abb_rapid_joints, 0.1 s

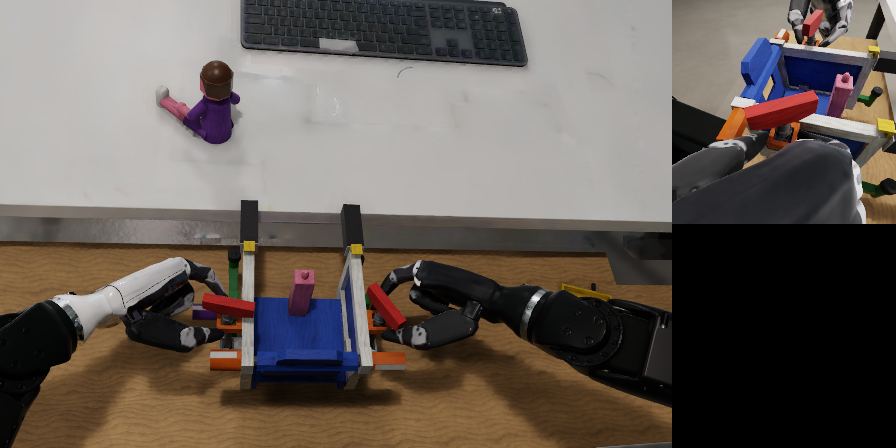R joints -41 -32 67 -3 28 25 -10, 379 37 19, -26 83 -49, 96 29 -1, 25, tips -22 91 167, -23 137 174, -27 102 120, -46 104 116, -64 103 111. L joints -18 42 -24 11 -8 -13 -30, 370 203 19, -15 -87 -48, 98 -18 1, 25, tips -6 92 164, -5 138 175, 7 99 121, 26 105 118, 44 109 116. Camera 8 192 713, 57 -13 -81, -2 -99 14
T_ROB_R: MoveAbsJ [-41.5,-31.9,66.9,-3.1,27.7,25.0,-10.1], vmax, fine, tool0;
T_ROB_R: g_MoveTo 24.6;
T_ROB_R: Set_thumb [-21.8,90.8,166.9];
T_ROB_R: Set_index [-22.9,137.0,174.3];
T_ROB_R: Set_middle [-27.0,101.9,120.4];
T_ROB_R: Set_ring [-45.6,104.1,115.9];
T_ROB_R: Set_little [-63.9,102.5,111.1];
T_ROB_L: MoveAbsJ [-17.9,42.0,-24.5,11.3,-7.5,-13.1,-30.1], vmax, fine, tool0;
T_ROB_L: g_MoveTo 24.5;
T_ROB_L: Set_thumb [-5.5,91.6,164.2];
T_ROB_L: Set_index [-4.6,137.9,174.6];
T_ROB_L: Set_middle [6.6,99.2,121.4];
T_ROB_L: Set_ring [25.7,105.5,118.1];
T_ROB_L: Set_little [44.3,108.6,115.6];

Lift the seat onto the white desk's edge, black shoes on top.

T_ROB_R: MoveAbsJ [-44.7,-31.4,69.6,1.4,30.4,21.9,-9.9], vmax, fine, tool0;
T_ROB_R: g_MoveTo 0.0;
T_ROB_R: Set_index [-22.9,136.9,174.3];
T_ROB_L: MoveAbsJ [-20.5,40.8,-25.0,15.1,-7.3,-13.8,-31.0], vmax, fine, tool0;
T_ROB_L: g_MoveTo 0.0;
T_ROB_L: Set_thumb [-5.5,91.5,164.2];
T_ROB_L: Set_middle [6.6,99.2,121.5];
T_ROB_L: Set_little [44.3,108.6,115.7];
